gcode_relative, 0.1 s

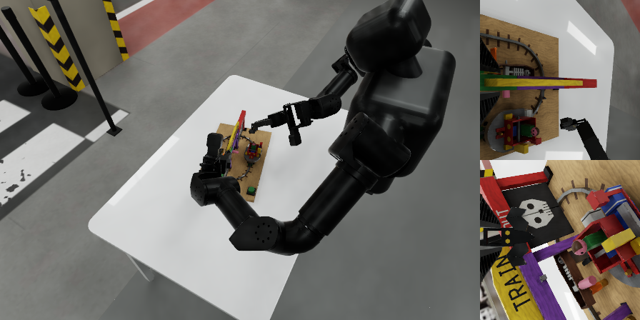R 457 -104 174, 78 3 -62, 20 93 30, 18. L 480 110 191, 24 -83 -51, -96 -27 -1, 18. Camera 49 745 1082, 31 -55 -78, -87 -50 0

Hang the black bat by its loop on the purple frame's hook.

T1 G91 G1 X0.1 Y4.4 Z-1.5 A-1.7 B-2.4 C2.4 S0.0
T2 G91 G1 X0.0 Y0.0 Z0.0 A0.0 B0.0 C0.0 S18.4
